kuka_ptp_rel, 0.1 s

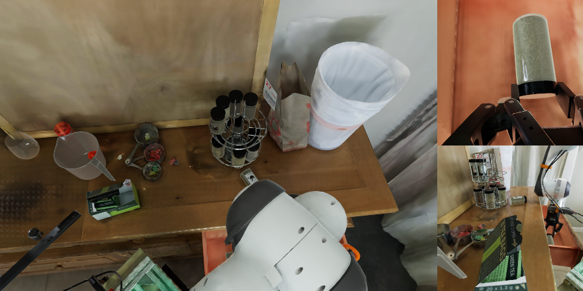R joints -9 40 1 -139 48 150 -16, 330 3 -196, -25 41 -88, 65 74 17, 44. Camera 139 -4 896, 37 32 -87, 66 -75 0

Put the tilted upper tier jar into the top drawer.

PTP_REL {A1 -0.04, A2 0.00, A3 0.00, A4 0.00, A5 0.00, A6 -0.05, A7 -0.06}
GRIP(58.7)
